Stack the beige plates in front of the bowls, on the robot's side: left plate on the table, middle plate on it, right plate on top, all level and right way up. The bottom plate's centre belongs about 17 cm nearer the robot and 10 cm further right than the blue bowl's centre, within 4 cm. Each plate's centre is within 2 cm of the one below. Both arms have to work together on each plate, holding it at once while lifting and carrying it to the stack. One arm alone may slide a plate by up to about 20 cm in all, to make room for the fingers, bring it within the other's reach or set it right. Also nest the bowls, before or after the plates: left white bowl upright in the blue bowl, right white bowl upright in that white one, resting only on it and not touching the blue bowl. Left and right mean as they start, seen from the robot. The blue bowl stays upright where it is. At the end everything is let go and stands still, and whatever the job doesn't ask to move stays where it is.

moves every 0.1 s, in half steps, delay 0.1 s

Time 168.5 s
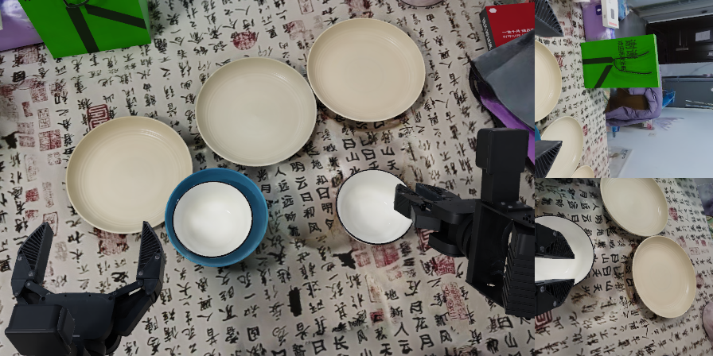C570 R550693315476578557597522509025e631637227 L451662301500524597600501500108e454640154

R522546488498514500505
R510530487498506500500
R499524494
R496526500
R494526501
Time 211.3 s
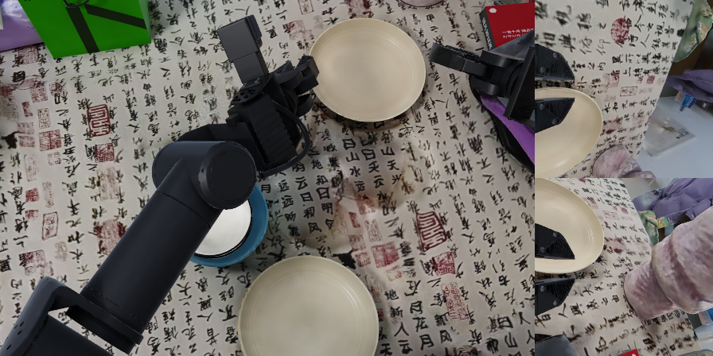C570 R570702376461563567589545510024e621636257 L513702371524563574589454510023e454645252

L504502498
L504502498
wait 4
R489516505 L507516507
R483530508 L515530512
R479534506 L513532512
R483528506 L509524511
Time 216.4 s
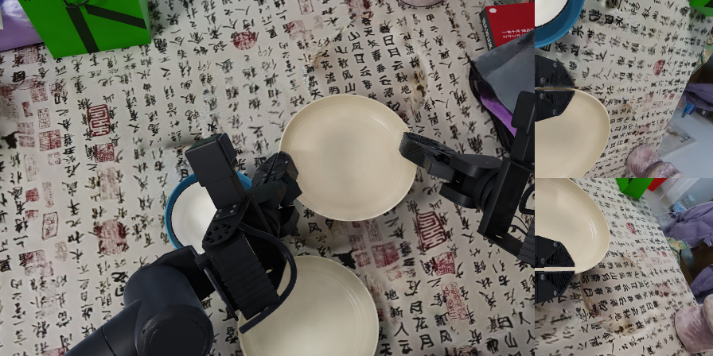C570 R549691330458563566588545513006e633634228 L504693323521564574588455514005e424647222

R489498458e502500468 L493492459
R489500458 L491494459
R484496446 L487490444502498500495
R482500433500498500496 L484496430e479492439
R489502458 L491496457e491496457
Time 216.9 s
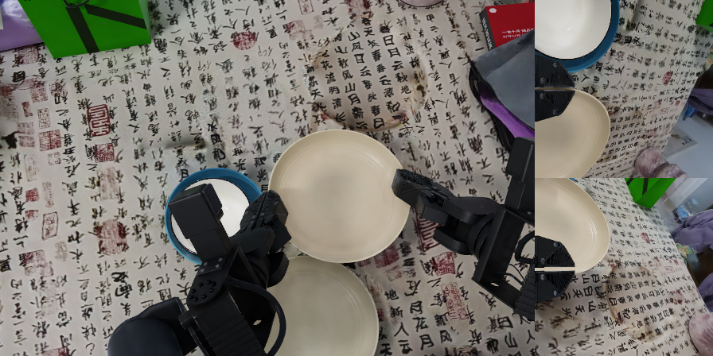C570 R545691316458563565588545514006e634633219 L500692309520564574588456515005e418645212

R489502458 L491498457
R484498446 L486494446504498498495
R480504431500498500496 L482500429
R487504456 L489500454
R489506458e494498467 L491500457
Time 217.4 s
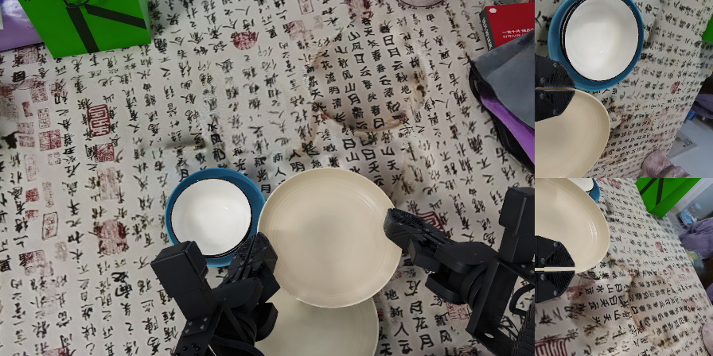C570 R542692303457563565588545515006e635631211 L496693295519564574588455516005e413641200

R484504448e491498457 L486498446
R482510431498498502496 L484504430500498500495
R489506456 L491500457
R489510458 L491506459
R484512448 L484508448
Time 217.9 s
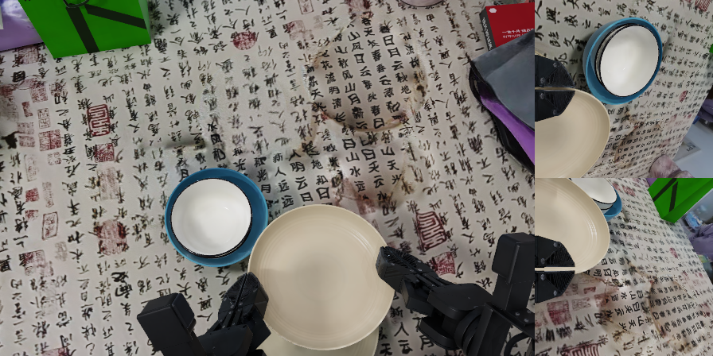C570 R539693292456563564588545516005e634630204 L493694284518564575588455517005e410636193

R481520437 L484514436
R487514456 L489508456e496484465
R493524475 L495518475502498500495e505496472
R495530487 L498524486
R497532488 L499526488
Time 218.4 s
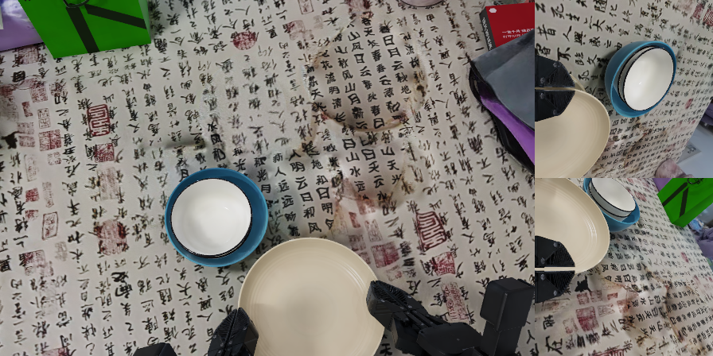C570 R535699281455563564588545516005e632630196 L490700273517564575588455518005e409632186

R497524492500498500496 L499518492
R497518494 L499512494
R498514496e488506486 L498508496
R498512498e488506486 L500506498
R500512498 L502506498
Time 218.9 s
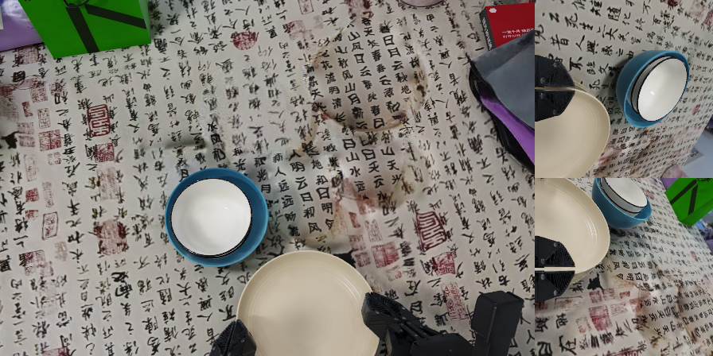C570 R535703279455563563587546517005e630631194 L489704270517564575588455518005e410633184

R500510500 L502502500
R500504500
L502494502
R506500503502500500520 L498494502502500498519
R511500505502500500520 L492494501502500498519
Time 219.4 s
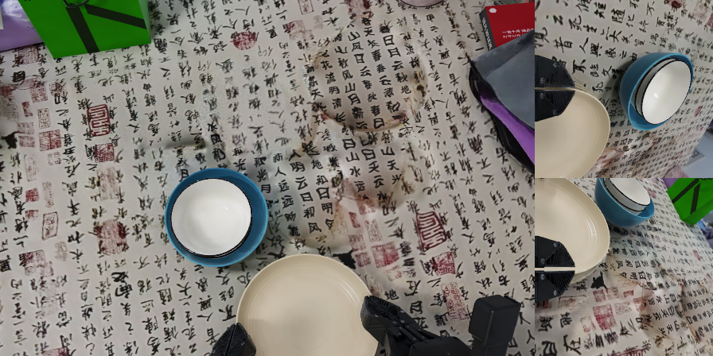C570 R534704278455563563587546517007e629631193 L489706270517564575588455518006e410633184

R511500505502500498516 L492498501500500500515
R507500509502500498507 L494502499500500502506
R505500509 L494502499
R505498509 L494502501
R505498509 L494502499
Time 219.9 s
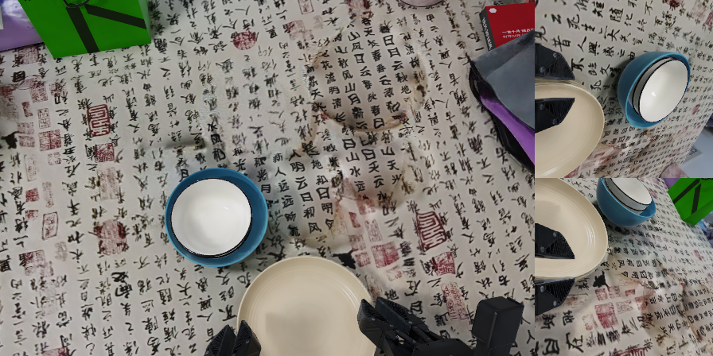C570 R535705278454563563587546517024e629630193 L489705270518563575587454517023e409633184

R505498509 L494502499
R503498508 L496502500
R503498506
R502500502
hold
hold
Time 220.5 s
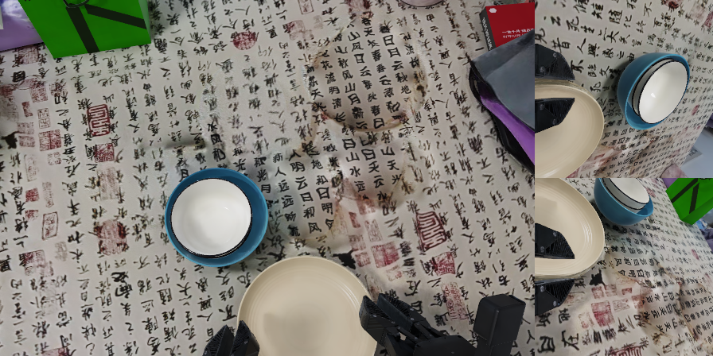C570 R536705279455563564587545518024e631629194 L489705270518563575587455517023e408631184

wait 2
R510470501 L488470499
R522440505 L476440497
R543422509500500500511 L459422493500500498511
R559418509500500500511 L445418487500500498511
R556432507500500498513 L451432488498500500514
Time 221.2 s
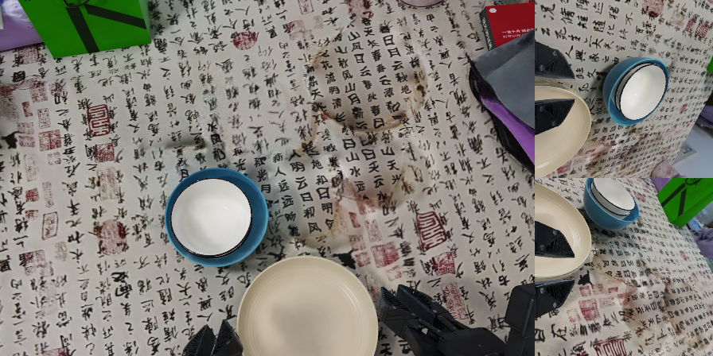C570 R544690281455562564587546517032e638620197 L480691268517563576588455517031e401621186

R544450503498498498508 L463448491498500498509
R522476499498498498505 L480472496500500498505
R504492497e503490494 L497494496
R500500496e495502487 L504500498
hold
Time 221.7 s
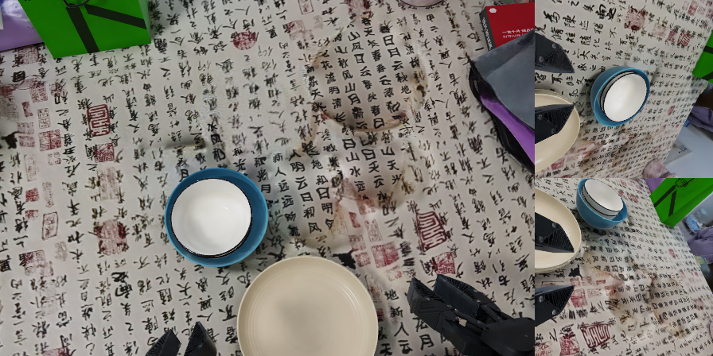C570 R549684281455563563587545518040e645608202 L475684267518563576588455517039e395609189

hold
hold
hold
hold
hold
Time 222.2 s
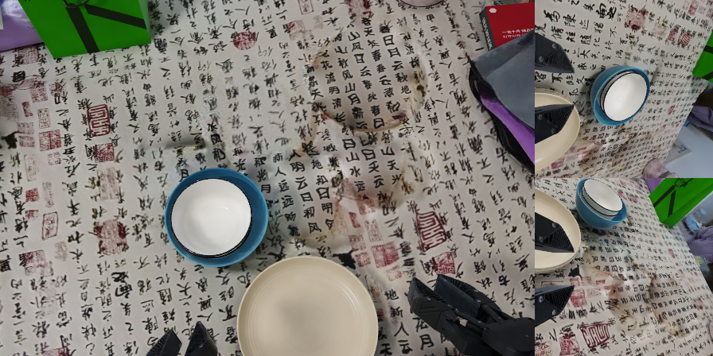C570 R549684281455563563587545517040e645608202 L475684267518563576588455517039e395609189

hold
hold
hold
hold
hold
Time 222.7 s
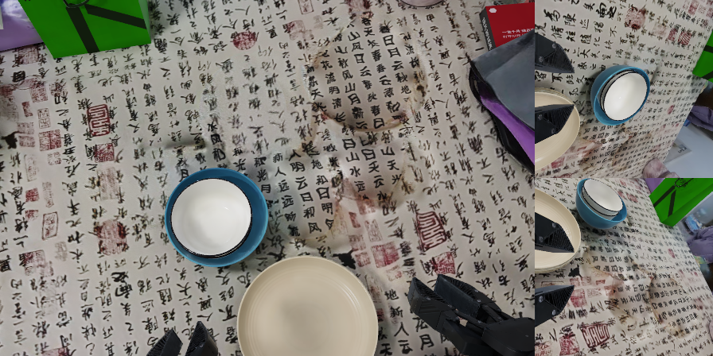C570 R549684281455563563587545517040e645608202 L475684267518563576587455517039e395609189

hold
hold
hold
hold
hold
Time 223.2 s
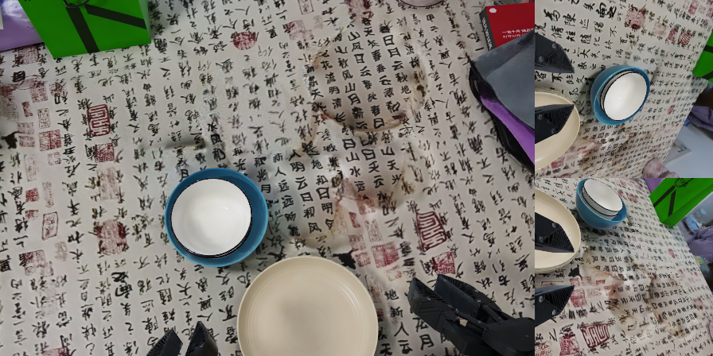C570 R549684281455563563587545517040e645608202 L475684267518563576587455517039e395609189

done
